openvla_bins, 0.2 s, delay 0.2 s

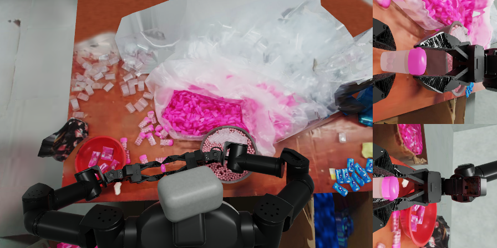R -104 206 1208, -95 24 20, -17 -94 30, 38. L -115 224 1255, 91 -5 42, 19 94 -29, 34. Camera 1373, 0 -30 -95

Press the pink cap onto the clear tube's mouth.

128 129 132 128 128 128 0 129 128 127 128 129 128 0
